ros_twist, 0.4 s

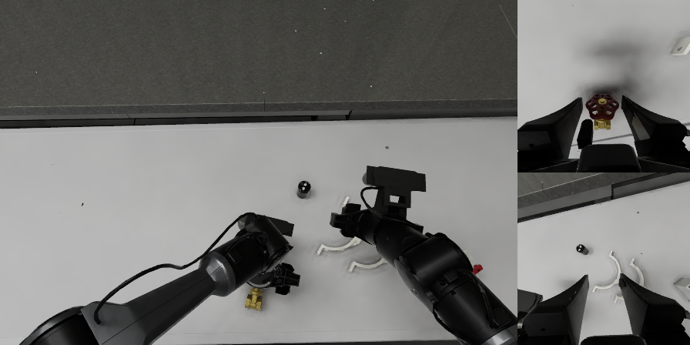R 317 -180 148, 48 10 -87, -8 -98 -15, 46. L 226 0 32, 0 1 -100, -24 -97 -1, 66. Camera 143 -10 726, 41 2 -91, 1 -100 -2

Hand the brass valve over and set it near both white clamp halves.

right_twist: {linear: {x: 0.000, y: 0.000, z: 0.000}, angular: {x: 0.00, y: 0.00, z: 0.00}}
right_gripper: {position: 0.047}
left_twist: {linear: {x: 0.001, y: 0.001, z: -0.002}, angular: {x: 0.01, y: 0.00, z: 0.00}}
left_gripper: {position: 0.027}
